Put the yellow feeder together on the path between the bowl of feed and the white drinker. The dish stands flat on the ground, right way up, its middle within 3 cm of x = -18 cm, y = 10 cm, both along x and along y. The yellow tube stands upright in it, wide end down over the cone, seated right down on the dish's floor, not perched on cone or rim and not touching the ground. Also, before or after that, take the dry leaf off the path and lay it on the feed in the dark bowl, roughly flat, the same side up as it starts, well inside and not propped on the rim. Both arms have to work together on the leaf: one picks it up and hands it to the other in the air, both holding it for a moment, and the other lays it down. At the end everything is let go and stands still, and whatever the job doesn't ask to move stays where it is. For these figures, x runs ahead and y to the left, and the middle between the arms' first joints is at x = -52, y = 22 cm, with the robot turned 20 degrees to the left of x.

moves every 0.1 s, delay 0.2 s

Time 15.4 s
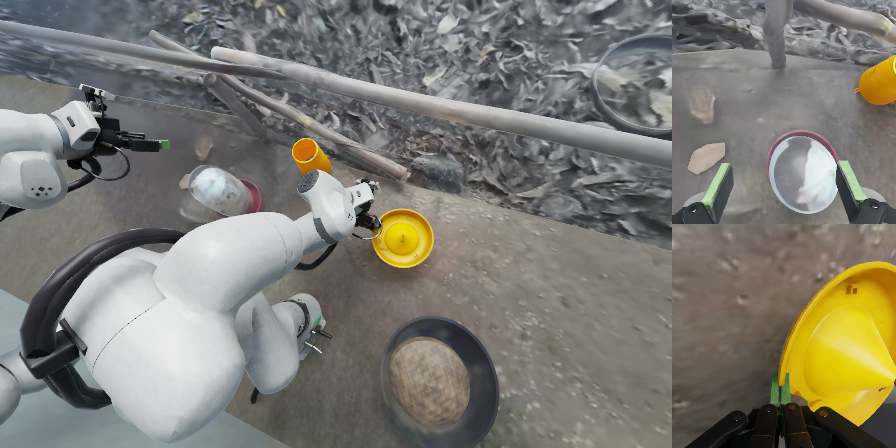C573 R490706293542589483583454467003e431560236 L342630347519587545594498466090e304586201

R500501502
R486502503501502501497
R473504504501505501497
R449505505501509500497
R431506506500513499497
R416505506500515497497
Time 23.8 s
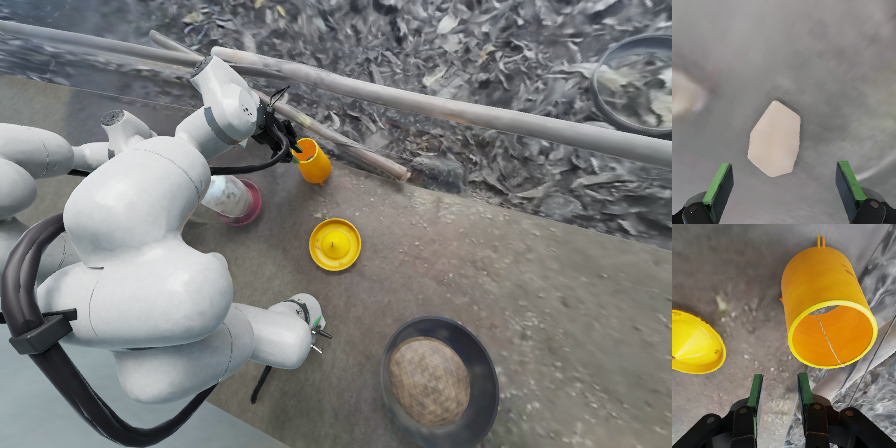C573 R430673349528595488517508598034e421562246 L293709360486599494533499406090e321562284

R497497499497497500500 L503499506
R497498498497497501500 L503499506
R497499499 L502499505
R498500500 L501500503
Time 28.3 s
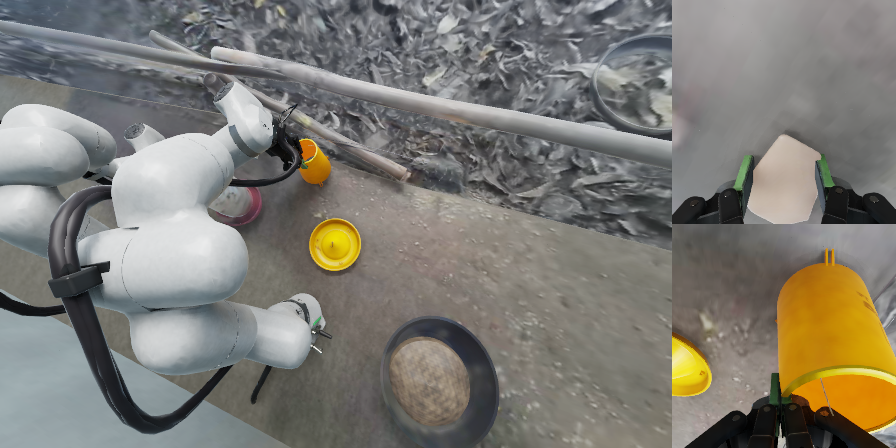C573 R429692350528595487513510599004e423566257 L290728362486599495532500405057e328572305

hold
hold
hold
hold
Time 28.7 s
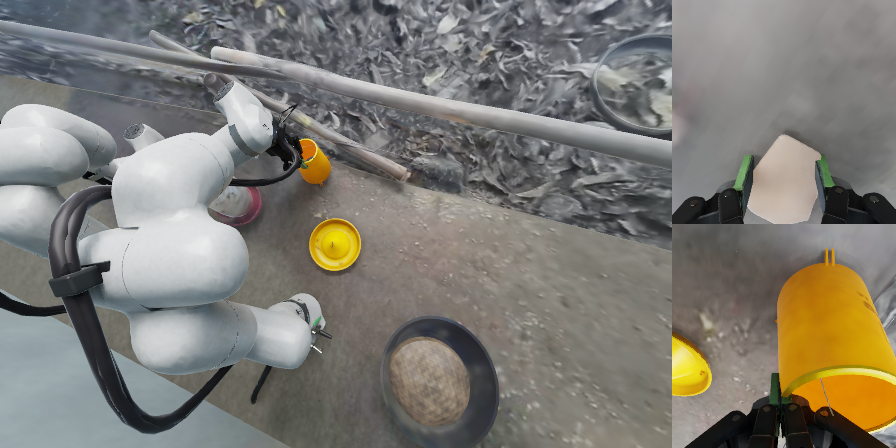C573 R429692350528595487513510599004e423566257 L289728362486599495533500406057e328572305

R500491497 L503487499
R501481493 L506473497
R501470491 L509459496
R501461489 L513450494
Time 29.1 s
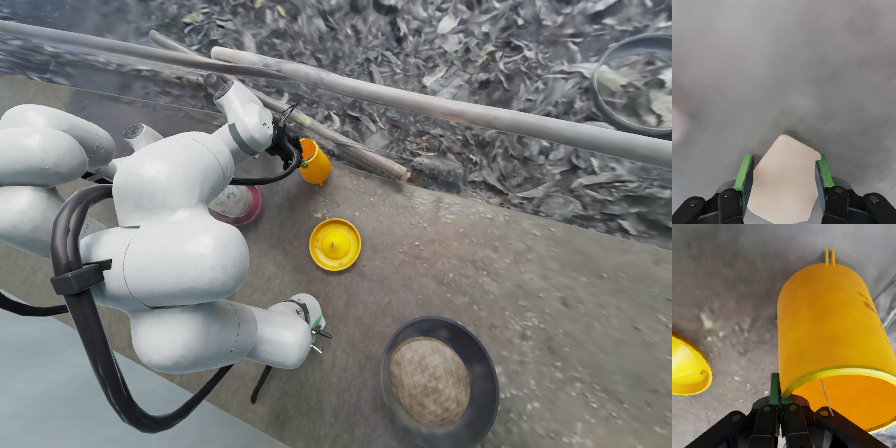C573 R430692350529595486514511598004e423566257 L289727362486599496533501406057e327571303

R500461489 L512455493
R499465488 L510463492
R497475490502499502496 L506477492
R497484491501499503496 L503488494
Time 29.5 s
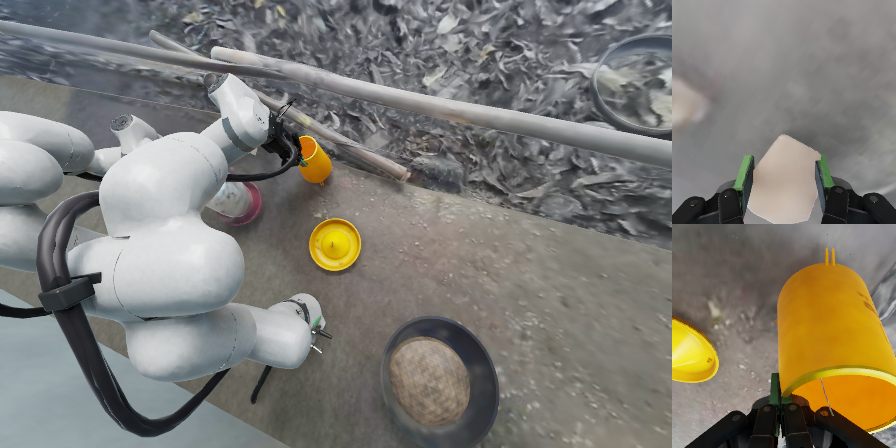C573 R431685349530594485514511598004e422565254 L292715362486599496533501406057e325565292

R496491491 L501495496
R497494491 L499498498498502502490
R497494491 L498498499498502502490
R497493492 L497498500498501502490
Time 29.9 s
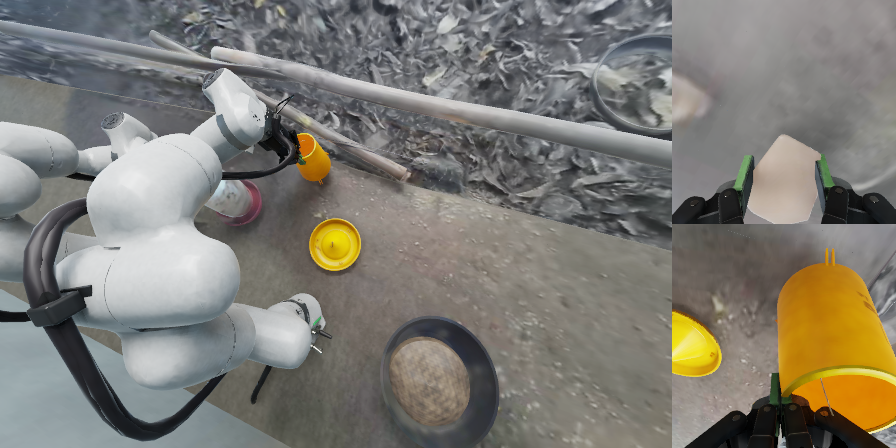C573 R431681348530594485514511598004e422564251 L293711361488599497534501406057e322562285

R498493493 L497498501
R500494494 L498498502
R501496496 L498498503
L498498503
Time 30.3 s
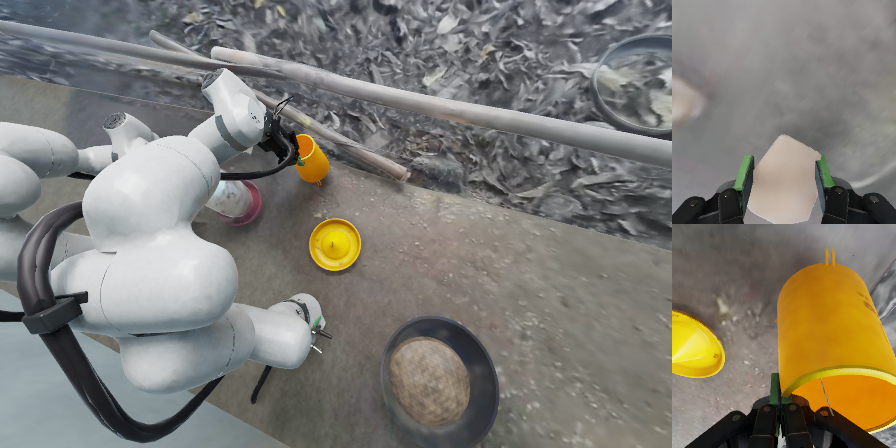C573 R430680347528595485513511598004e421563250 L293711360487599495533500406057e322562285

L499499502
R498503503 L499499501
R498503504
R498503504
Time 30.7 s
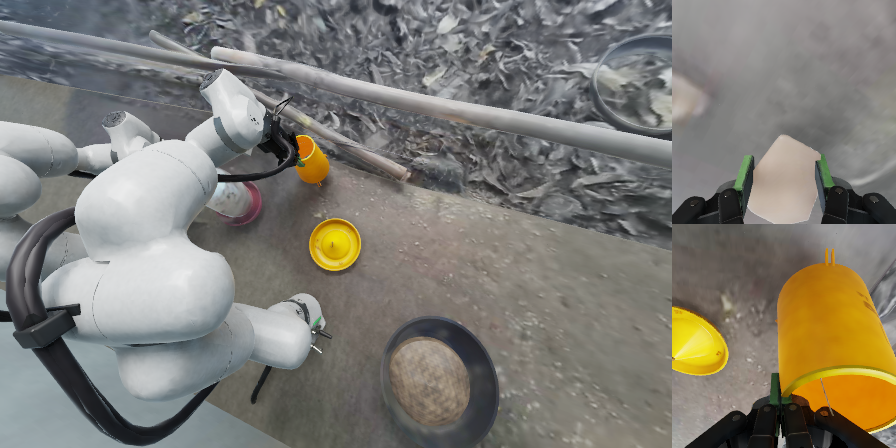C573 R431679345528595486513511599004e421562247 L293710360486599495533500406057e322562285

R499502504
R500502503
R500502503
R500502502
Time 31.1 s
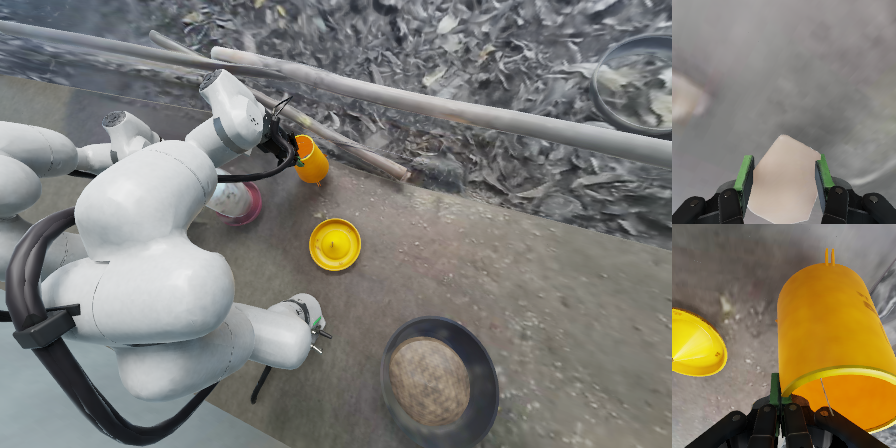C573 R430679346528595486513511599004e421562247 L293710361486599495533500406057e322562285

R500502502
R500501502
hold
R500499502
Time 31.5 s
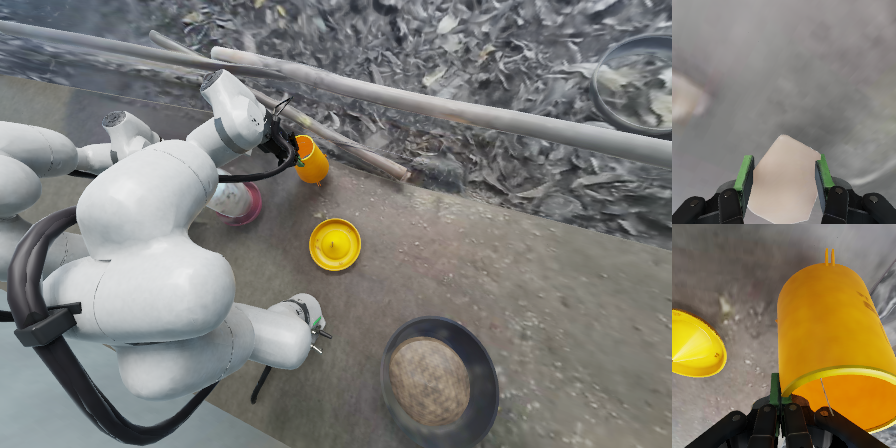C573 R430680346527595486513511599004e421563248 L293710361486599495533500406057e322562285

R500499502
R500499502
hold
hold
hold
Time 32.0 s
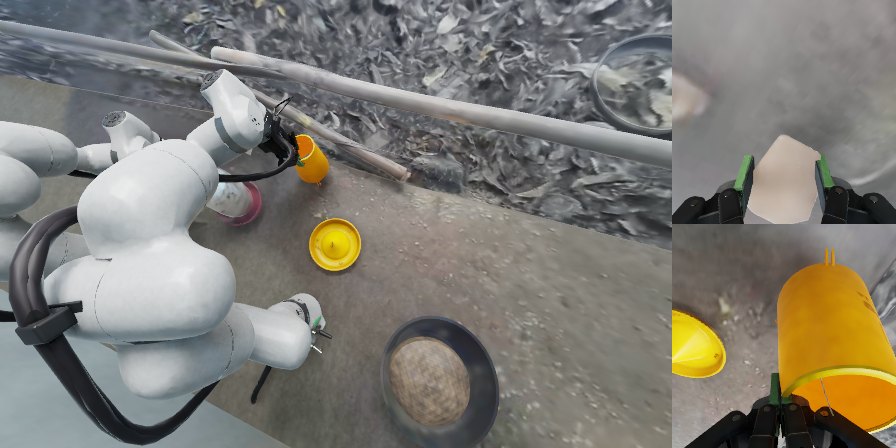C573 R430680346527595486513510599004e421563248 L293710361486599495533500406057e322562285

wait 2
R496491495500507499496 L507489498500494500490
R492483491500513499496 L513478497500488500490
R484467483500523499496 L525457495501478500490
R477454477500530500496 L535440493501470499490
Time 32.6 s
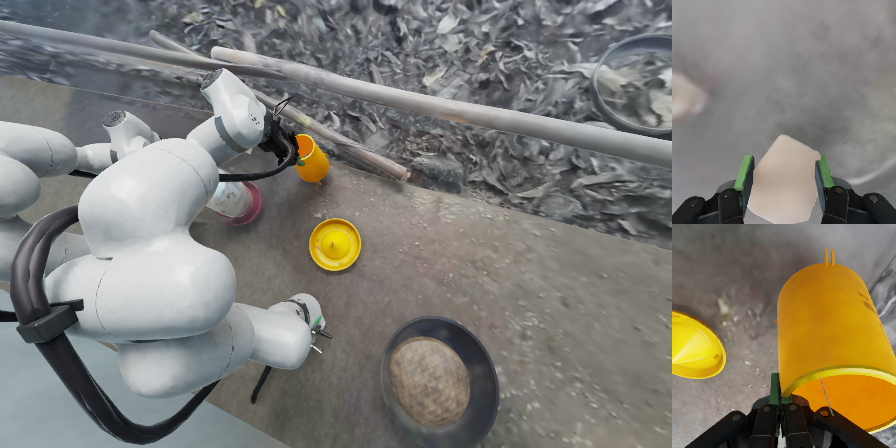C573 R430680346527595486516510598004e421563248 L293709360485599494536499407057e321562284

R473442471500537500496 L543425491502463498490
R471436467500541499496 L548417489503460498490
R473437462500543499496 L550414488503457498490
R475440460500544499496 L550415486503456499490
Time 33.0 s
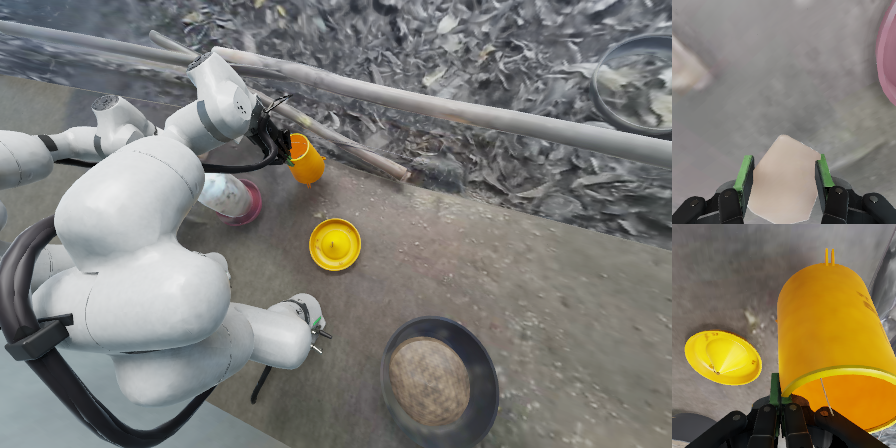C573 R424669341521595478545511589004e420562244 L302694358487598488563499422057e315559270

R480446455500545499496 L552421484503455499490
R484450452500545499496 L556428482502454498490
R493457446500545499496 L562441478502454497490
R500463441500546499496 L566450475501453497490
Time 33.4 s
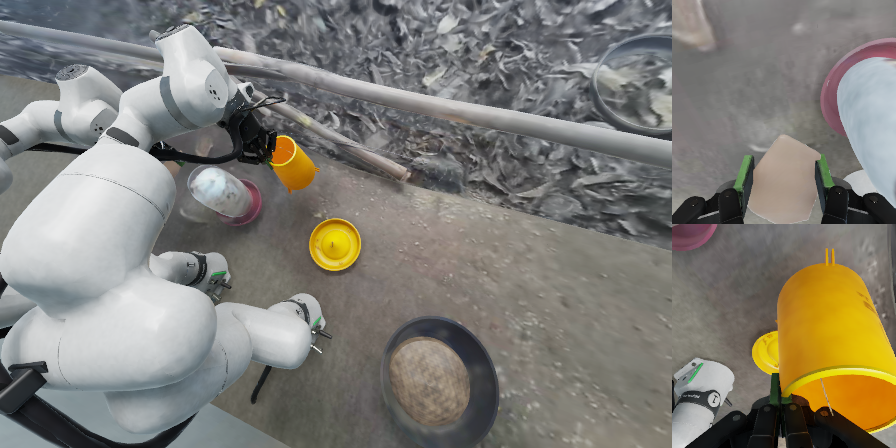C573 R416651331509595470579511560004e418559235 L317670354491599486590502457057e308560253

R510477434501546499496 L572464471501453497490
R517488430501546499496 L575474468500453498490
R524504433501546500496 L580489464500453498490
R528515438501547500496 L582501460500454498490
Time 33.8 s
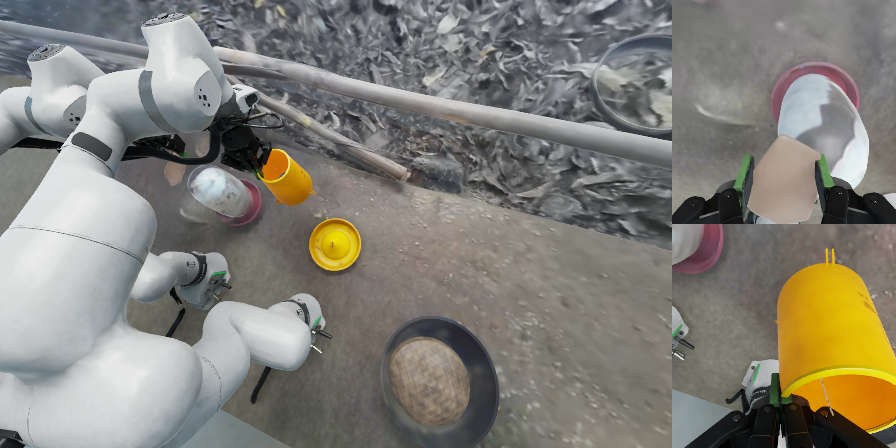C573 R416640318496595469598510519004e416558221 L336654346499599485600502504057e307561243

R531528448501547500496 L582515458501453497490
R532537458502547500496 L581523459502453497490
R533546467502546500496 L578534464503452497490
R534551473502546500496 L575541467503452497490
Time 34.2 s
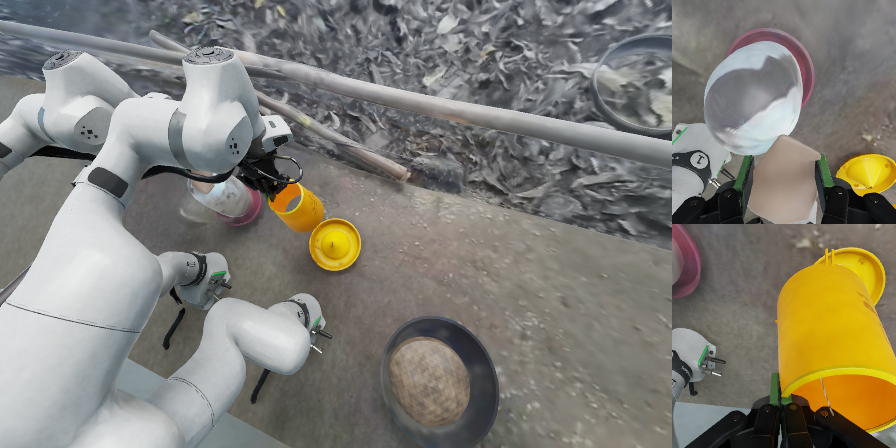C573 R425643303483595473596509473004e413560207 L361653334504599485587504549057e309563237

R533551479502543500496 L567548473503454497490
R531550483502541500496 L561551477503457497490
R525543487502535500496 L550548484503463497490
R520537489502530500496 L543545489502469497490
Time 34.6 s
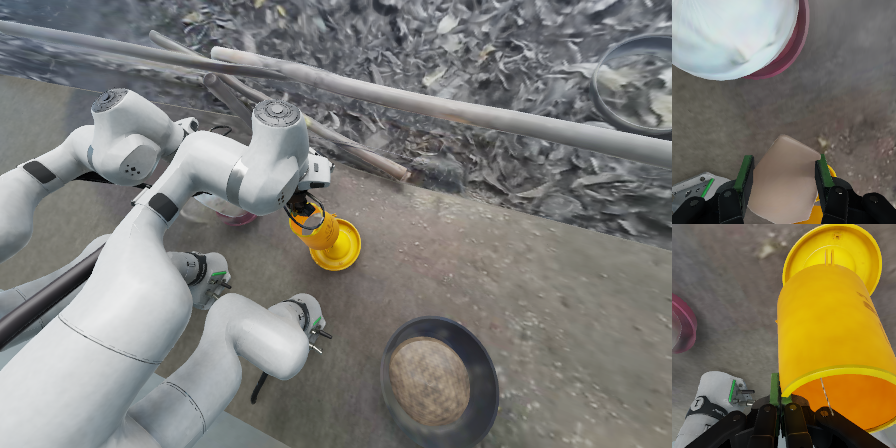C573 R437657297474595483575509434004e409561202 L382663323510599490556503583057e312563233

R513527491502522500496 L533536495501477497490
R509520493501517500496 L526528498501483497490
R504512495501510500496 L518519501501489497490
R500507497501506500496 L513512503501493497490
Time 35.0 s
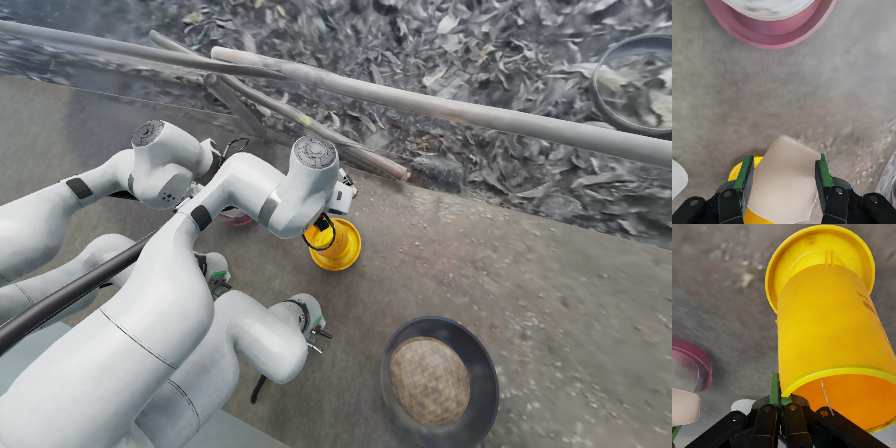C573 R444668294470595492553509416004e408561203 L393674318511599495529502596057e317562234

R498504498501504500496 L510508504501496496490
R498503498501503500496 L509506504501497496490
R498503497 L509505504502498496490
R497503497 L508505504502498497490
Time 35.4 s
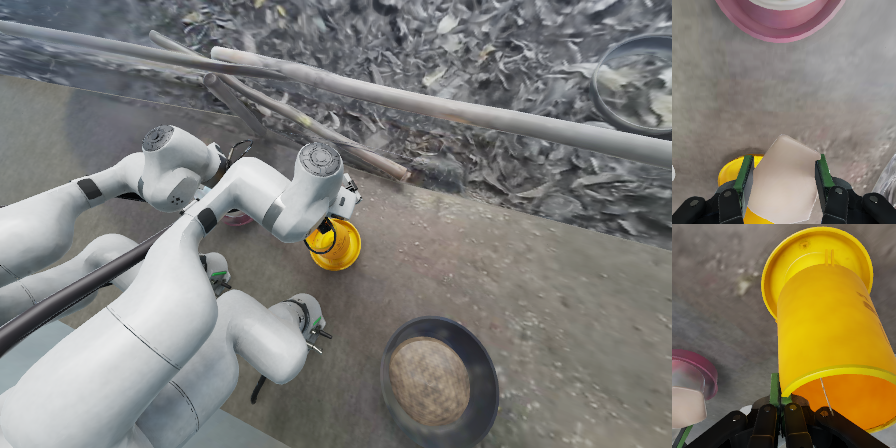C573 R445669294471595493549509413004e408561203 L395677317511599495523502597057e319561237

R497502497 L506505503501499498490
R498500498 L503504502
R498499498 L501502502
R499499499 L500501502
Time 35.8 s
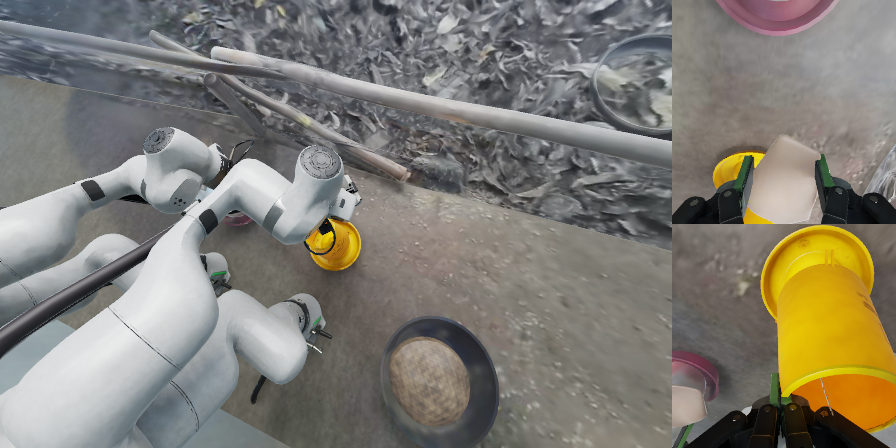C573 R445670294470595494547509412004e408561202 L397678318514599496522501598057e319561237

R498499500 L499500502
L499499502
hold
hold
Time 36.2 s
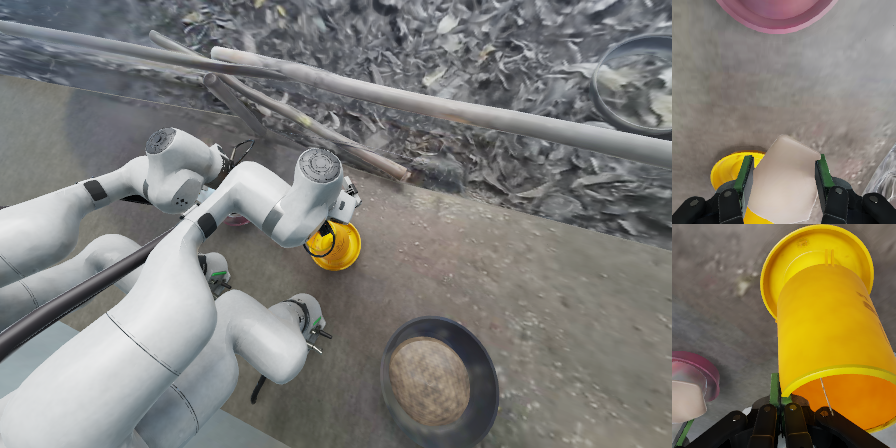C573 R445670293470595495547510412004e407562201 L397678318514599496521500598057e320561238

hold
hold
hold
R501513501
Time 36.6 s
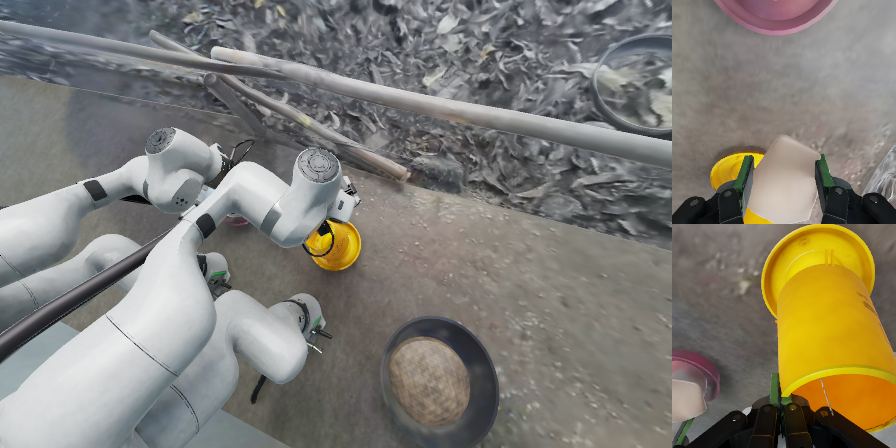C573 R444670293470595495547510412004e407562201 L397678318514599497521500598057e320561238

R500525501
R500537500
R499545500
R499544501
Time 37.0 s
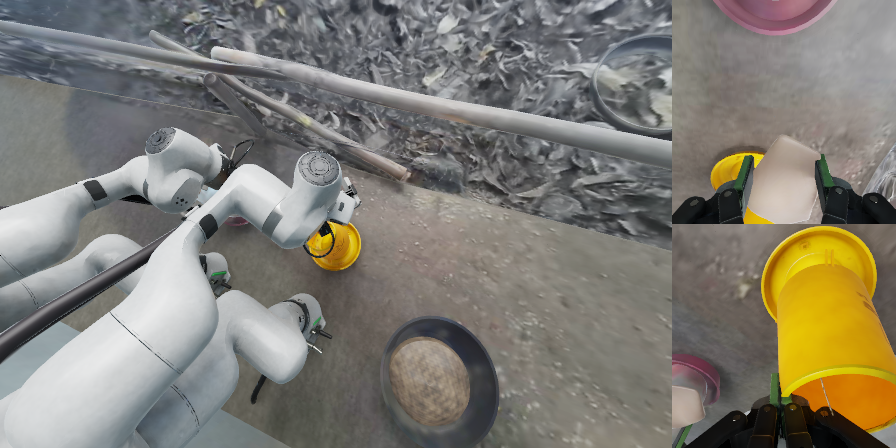C573 R445673293471596496546510412004e408561202 L397678318514599497522500598057e320561238

R499540501499497501496
R500531502500497501496
R500524502500497501496
R500519502500497501496
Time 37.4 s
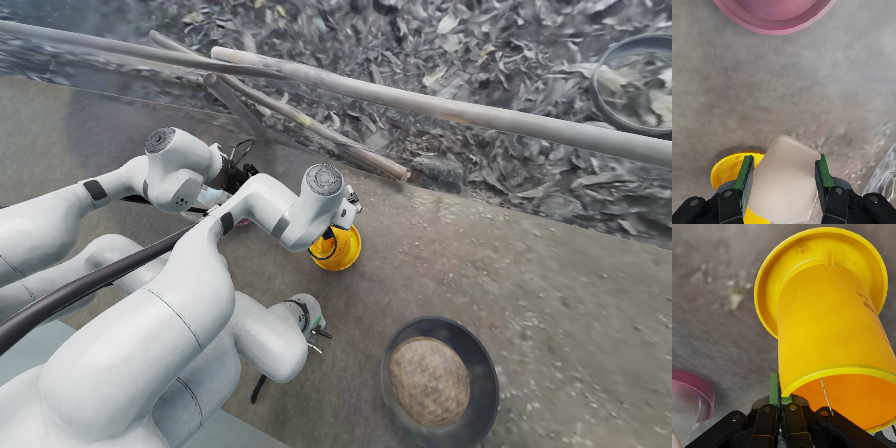C573 R444685293471596495545509411004e412560207 L397678319514599497522500598057e320561238

R500515502500497501496
R500511502500496501496
R500507502501496501496
R500504502501497501496
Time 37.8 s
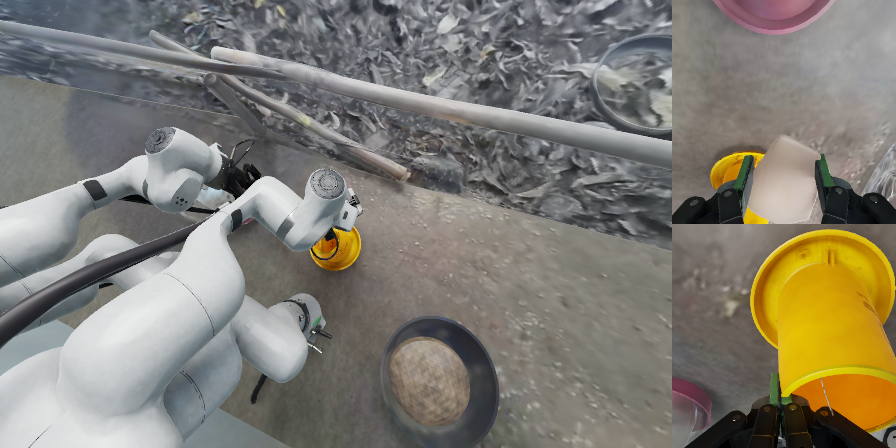C573 R444690293471596495545509411004e414559211 L397678319514599497522500598057e320561238

R500503501501497501496
R500502501500497501496
R500502501500497501496
R500502501
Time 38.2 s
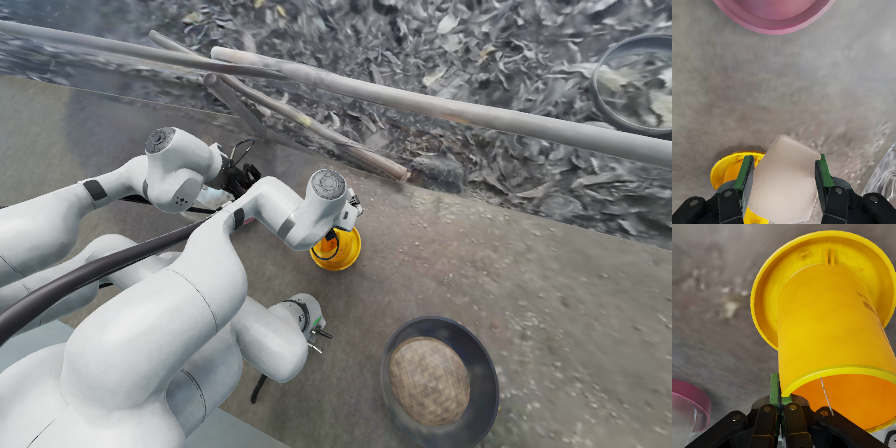C573 R444691293471596495545509411004e415559212 L397678319514599497522500598057e320561238

hold
hold
hold
hold
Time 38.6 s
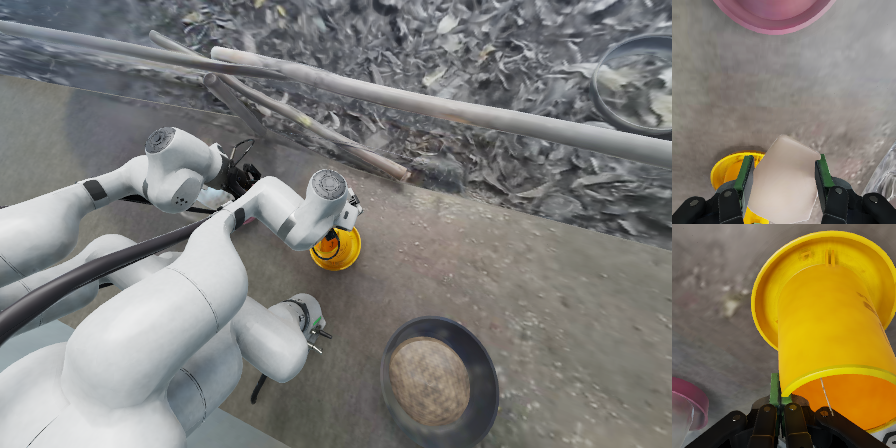C573 R444691293470595495547510412004e415559213 L397678319514599497522500598057e320561238

hold
hold
hold
hold
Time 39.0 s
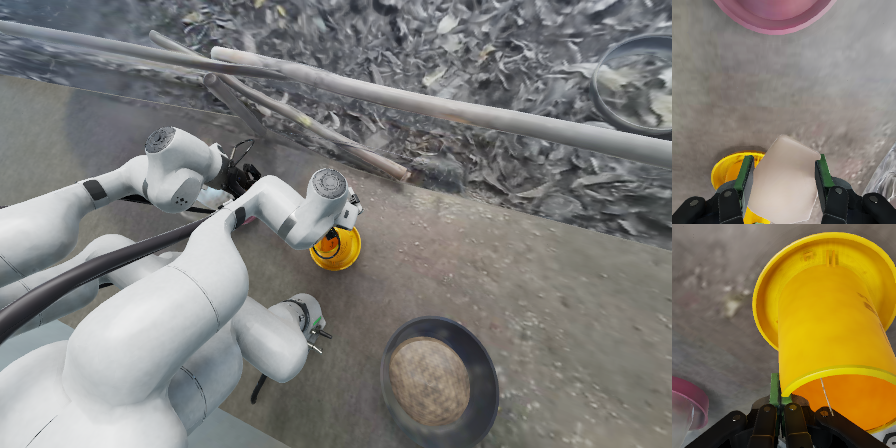C573 R444691294470595495547510412004e415559213 L397678318514599496522500598057e320561238

R500501498
R500501498
R500501498
R500501498500500500540
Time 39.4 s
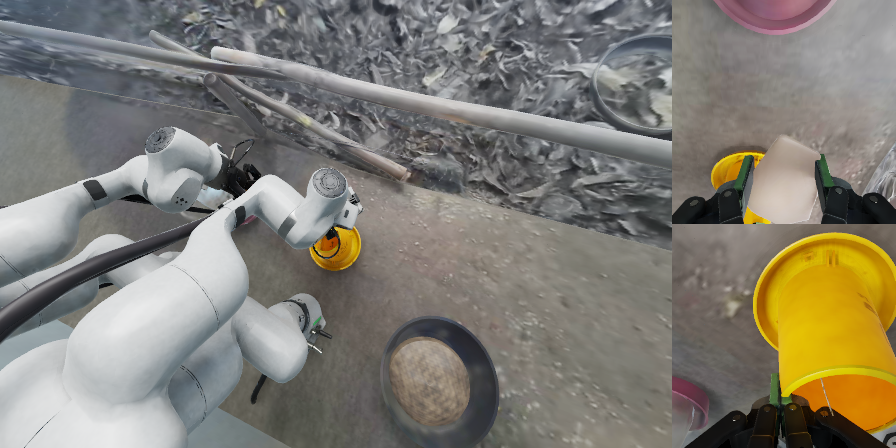C573 R444691294470595495547510412004e415559214 L397678318514599496522500598057e320561238

R500500498500500500540
R500500498500500500537
R500498499500500499527
R500484501501500499517
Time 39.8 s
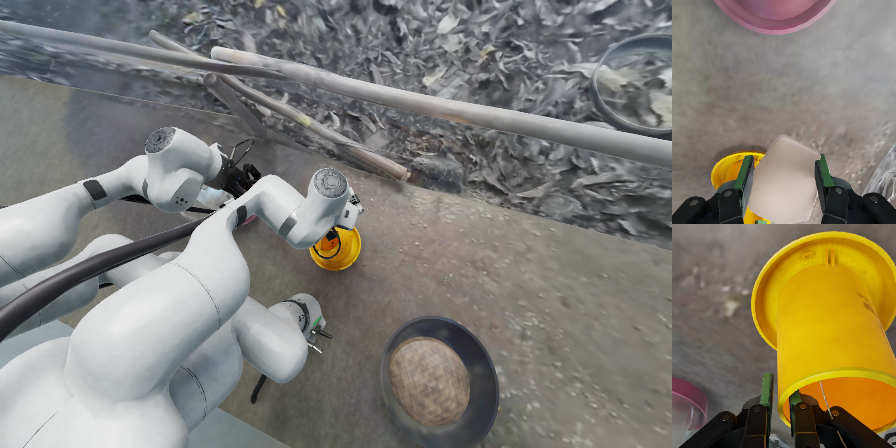C573 R444692293470595494547510412022e415558214 L397678318514599496522500598057e320561238

R501471501501500499507
R494453504500505499500
R489438507499511499500
R476443514497523500500
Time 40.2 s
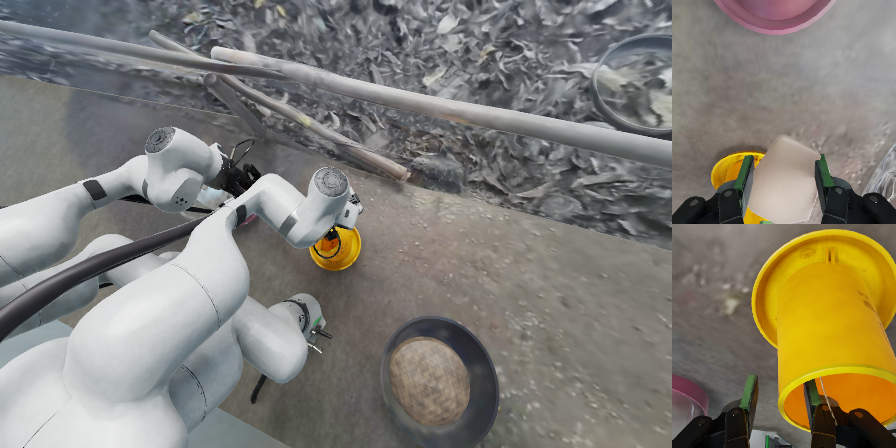C573 R444690294469595494547510412044e415559213 L397678318514599496522500598057e320561238

R464454520495533501500
R455467524494540503500
R451475525493542504500
R454479524494541505500
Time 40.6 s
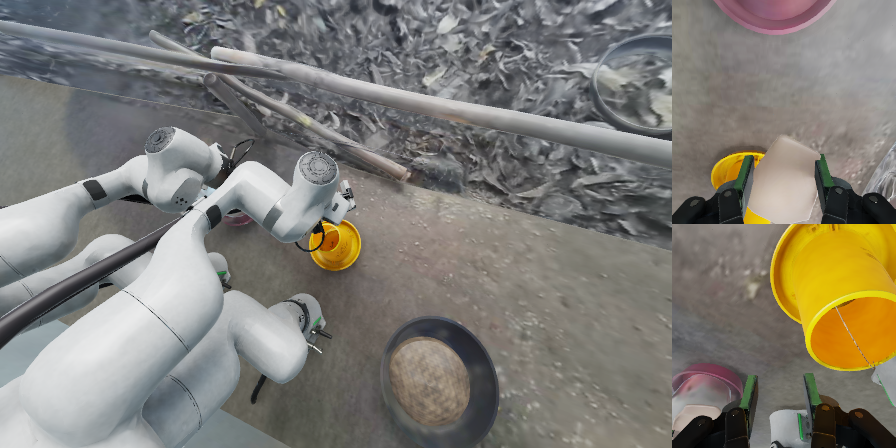C573 R437676299467594499527508404044e409560205 L397678318514599496522500598057e320561238

R456480523495539505500
R464482520497534505500
R470484517498529503500
R478488512499522502500
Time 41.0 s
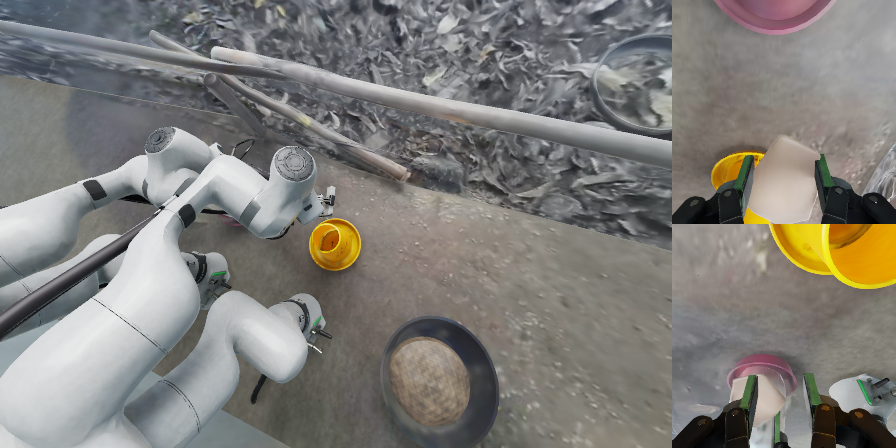C573 R424671307462592506488502401044e404562202 L397678318514599496522500598057e320561238

R483491508500518501500
R489494504500512500500
R493496501501508500500
R495497499501505500500
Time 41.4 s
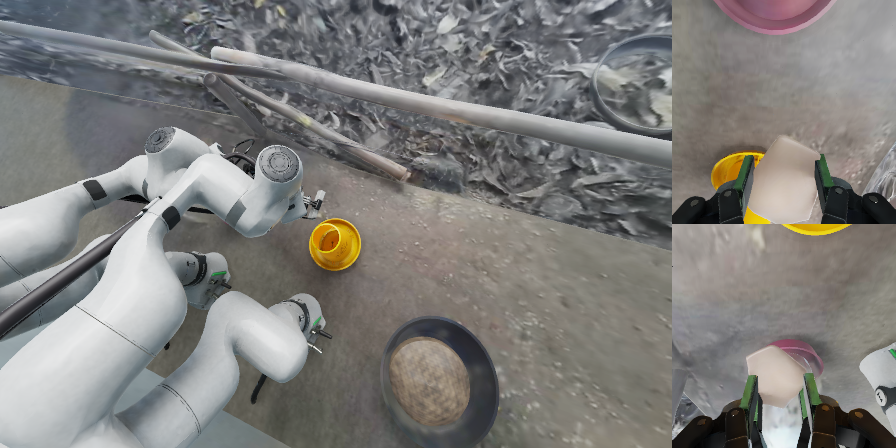C573 R418668311461591512469499405044e402563200 L397678318514599496522500598056e320561238

R496497499501504500500
R496497499501504499500
R497496499501504499500
R497496499501503499500
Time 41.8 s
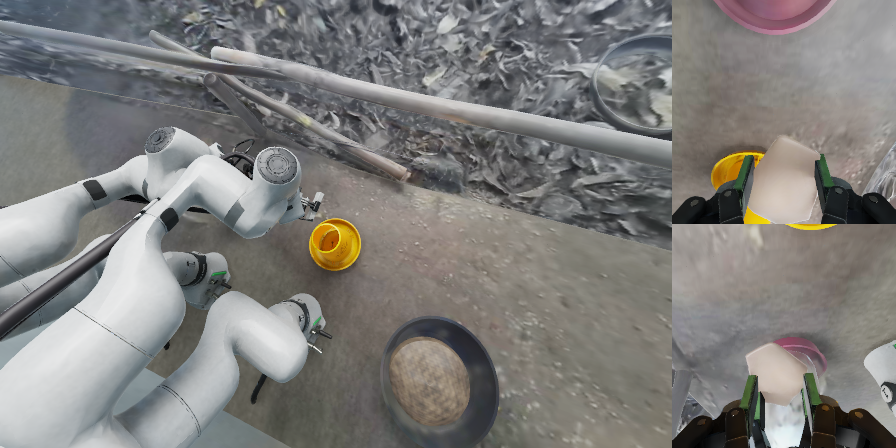C573 R417668311461591513466499406044e401563199 L397678318514599496522500598056e320561238

R497497499
R499498499
hold
hold
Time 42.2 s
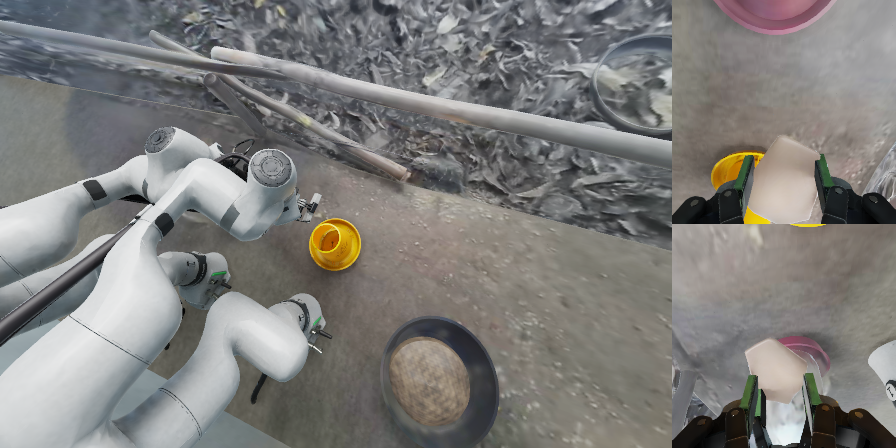C573 R416667311462591515463500407044e401564197 L397678318514599496522500598056e320561238

hold
hold
hold
R498507503500499501540
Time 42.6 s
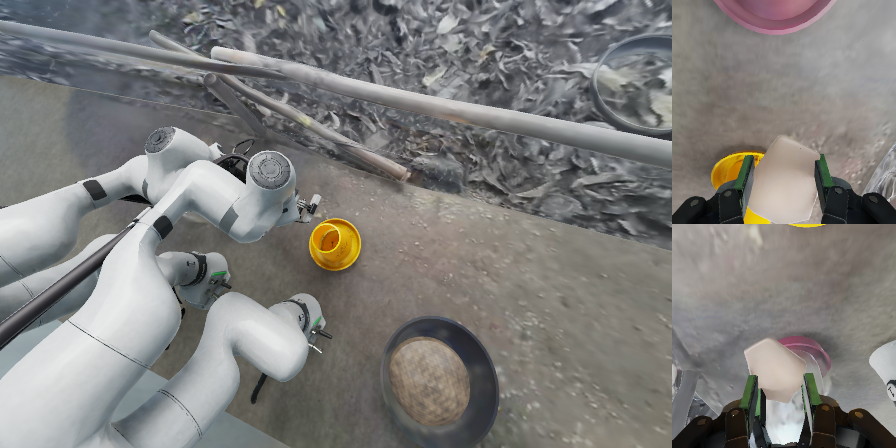C573 R416667311463591515463500407044e401565196 L397678318514599496522500598056e320561238

R496514505500499501540
R494520506499499501540
R493524506499499500533
R491526507499498500523
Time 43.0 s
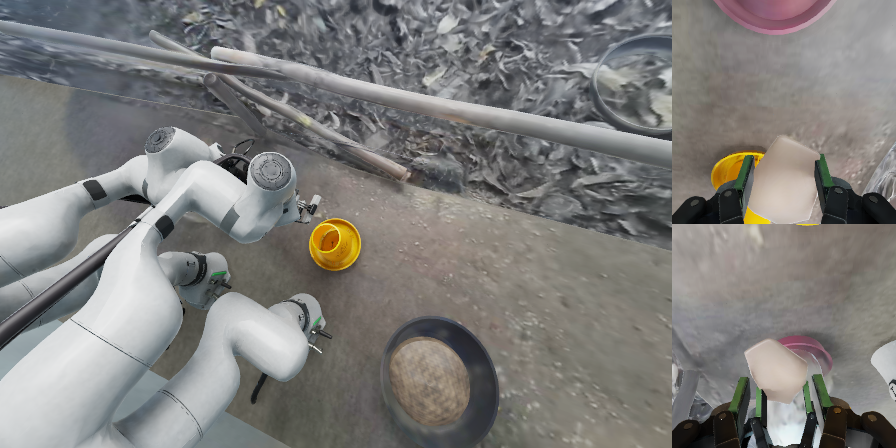C573 R416668311462591516462500408063e401564197 L397678318514599496522500598056e320561238

R490527507500498500513
R491525506
R492522505
R495515504500497499500
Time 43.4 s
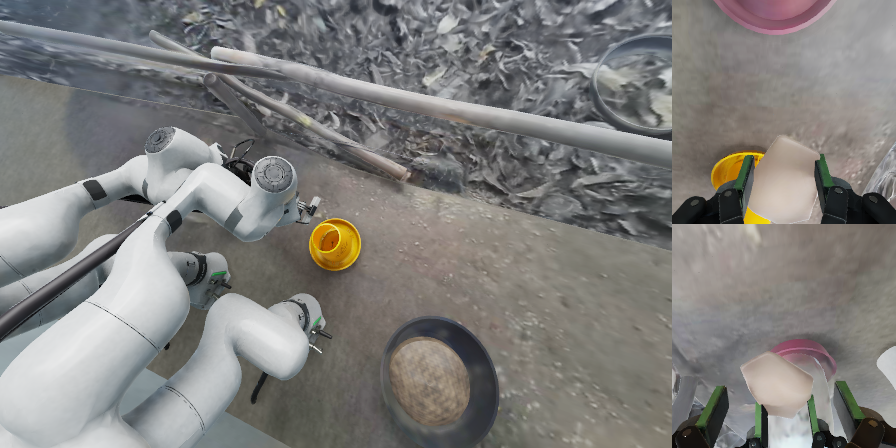C573 R413674313462591516461500408091e404562201 L397678318514599496522500598056e320561238

R496509503500497499500
R498505503500497499500
R498502503
R498502503
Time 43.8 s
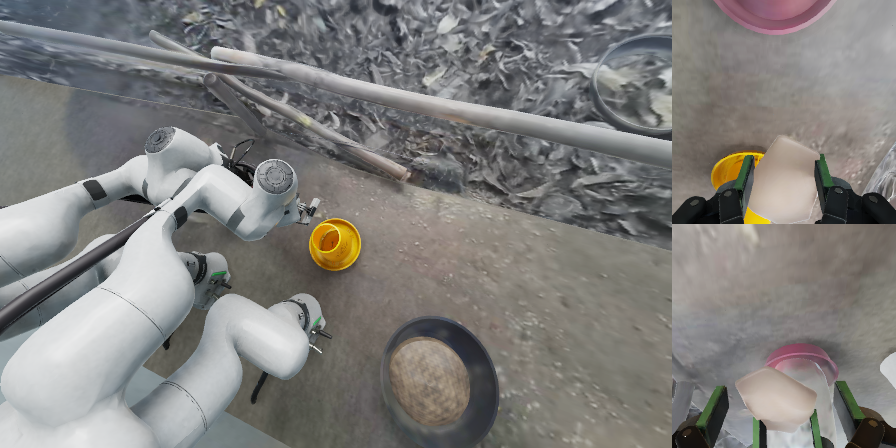C573 R412679313462591515461499408091e406561204 L397678318514599496522500598056e320561238

R498502503
R499501503
R500501503
R501500503
R502499502
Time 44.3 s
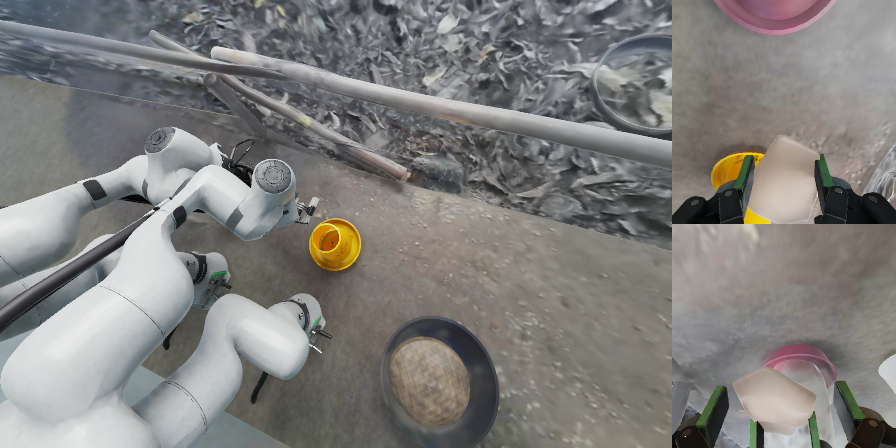C573 R411679313462591515463500407091e405561204 L397678318514599496522500598056e320561238

R502499501
hold
hold
hold
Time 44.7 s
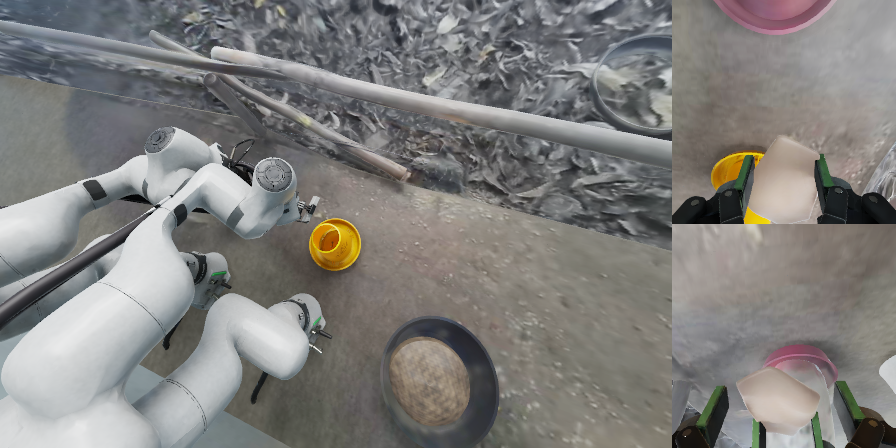C573 R412679314462591515463500407091e406561205 L397678318514599496522500598056e320561238

hold
hold
R499500499500500501460
R499500499500500501460
R499500499500500501460
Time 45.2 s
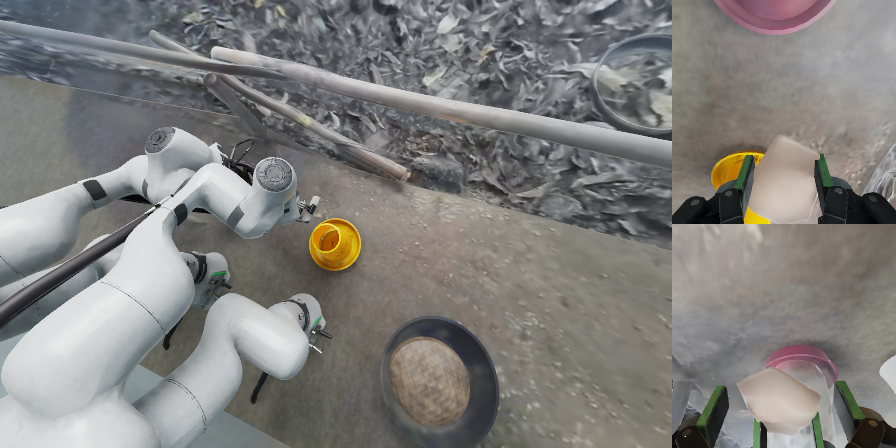C573 R412679314462591515463500407089e405561205 L397678318514599496522500598056e320561238

R500500499500500500460
R500500498500500500460
R500500499500500500460
R500500499500500500460
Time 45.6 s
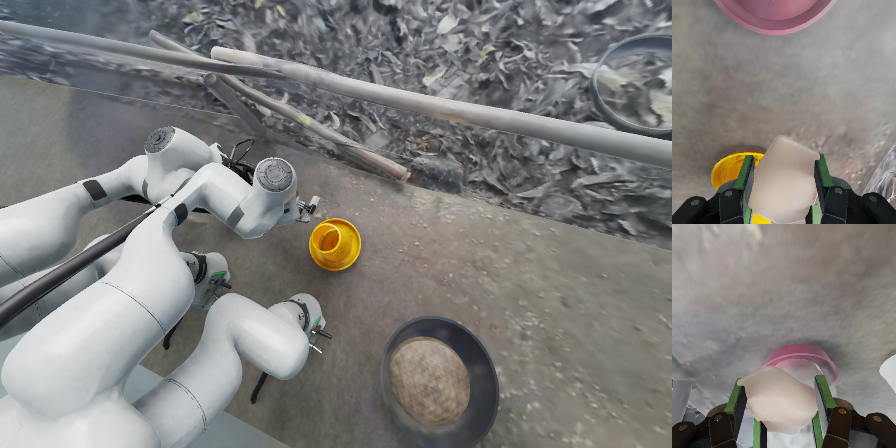C573 R412679314462591515463500407062e405561205 L397678318514599496522500598056e320561238

R500500499500500500460
hold
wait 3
L500500500500500500534
L500500500500500500534
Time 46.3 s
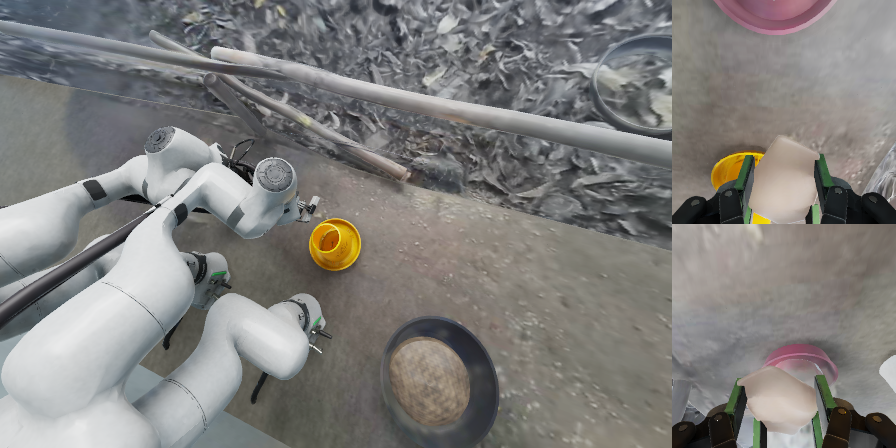C573 R412679314462591515463500407062e405561205 L397678318514599496522500598056e320561238

L500500500501500500534
L500500500500500500527
R513499494 L492493501500500500517
R525499489 L484487503500500500508
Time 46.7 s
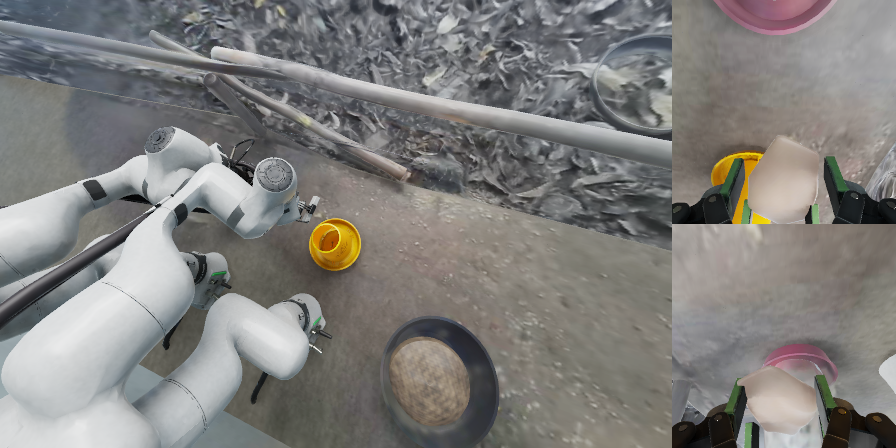C573 R412679314462591515463500407062e405561205 L397678318514599496522500598077e320561237

R544492476500504500490 L478470505
R560485464500506499490 L474456506
R571477454500509498490 L476445506
R575471448500511497490 L479440506
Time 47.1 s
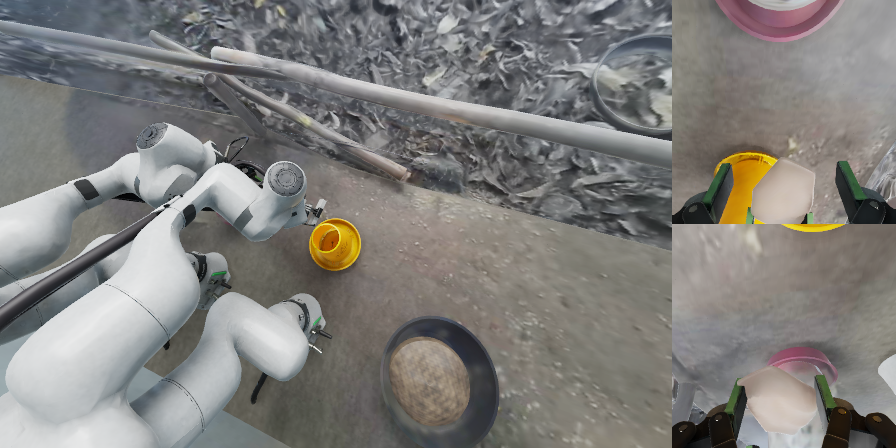C573 R418679311460590516460499408062e405561204 L393674319514599495521502598090e318562234

R576472444500512497490 L483446505
R576476443500512497490 L486454505
R576487442500513497490 L490467504
R576496442499513497490 L493476504
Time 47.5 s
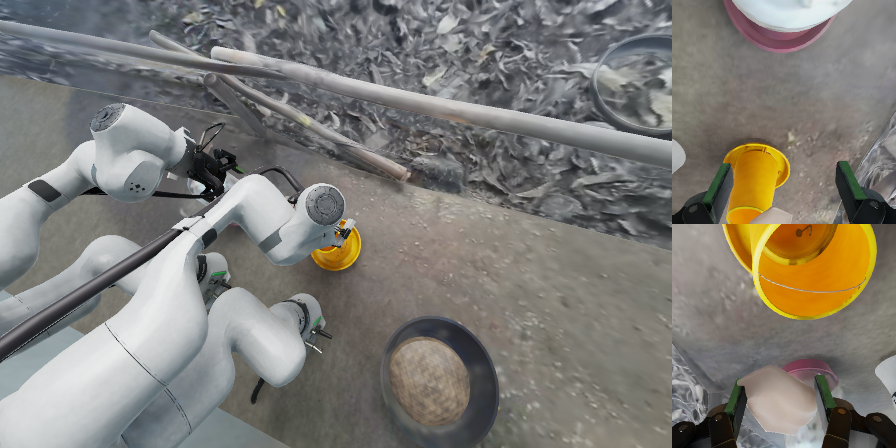C573 R441671298462590520449498414062e399565197 L387658320514599496520501598090e312566225

R571507437499512498490 L497486504
R566514432498512499490 L499492504
R560519426498512499490 L500496504
R557522423497512500490 L500497504
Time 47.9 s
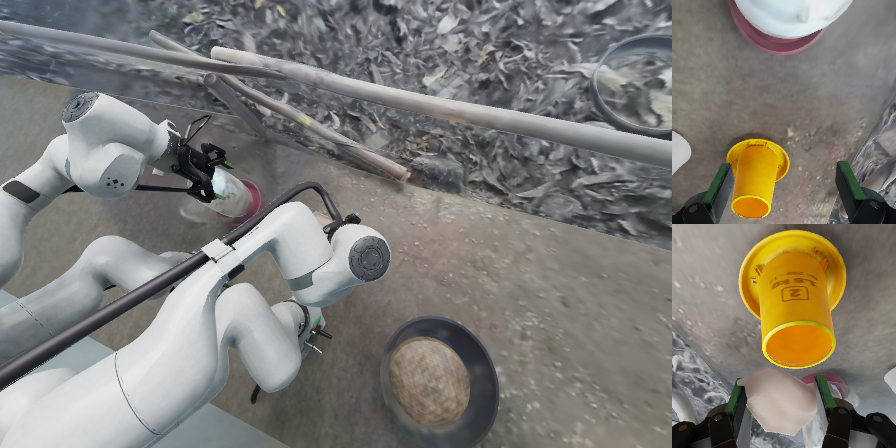C573 R463669281468591527437501422062e394566197 L385651320514599497520500598090e311568221

R554523420497512500490e518488523 L500497504
R553524419497512500490 L500497504
R555524418497512499490 L501499503
R557525416496512499490 L501500502
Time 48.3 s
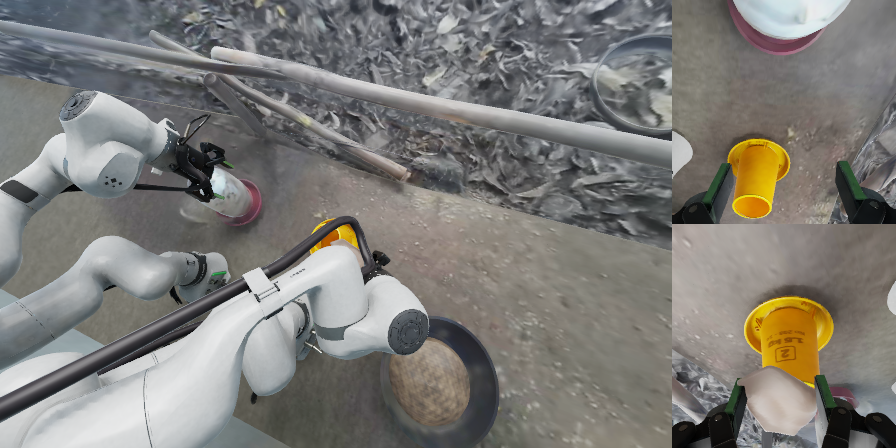C573 R479674259471590532427501432062e395565201 L385651320514599497521500598090e311568221

R558526415496512500490 L502501501
R558527414495512500490
R558528412495512501490
R558529410494511501490
